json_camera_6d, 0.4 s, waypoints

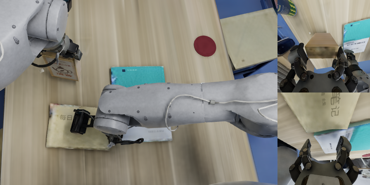R -70 116 812, -7 32 95, 16 -93 33, 88. L -216 -110 709, -12 11 99, 98 18 10, 96. Camera 859, 15 -31 -94
{"right": {"position": [-0.070, 0.116, 0.812], "rotation": [-0.985, -0.174, -0.012, 0.161, -0.932, 0.326], "gripper": 0.088}, "left": {"position": [-0.216, -0.110, 0.709], "rotation": [0.168, -0.977, 0.132, 0.978, 0.181, 0.102], "gripper": 0.096}}

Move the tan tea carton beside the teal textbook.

{"right": {"position": [-0.051, 0.098, 0.769], "rotation": [-0.983, -0.181, -0.011, 0.168, -0.930, 0.326], "gripper": 0.086}, "left": {"position": [-0.174, -0.133, 0.718], "rotation": [0.217, -0.967, 0.133, 0.970, 0.229, 0.085], "gripper": 0.056}}
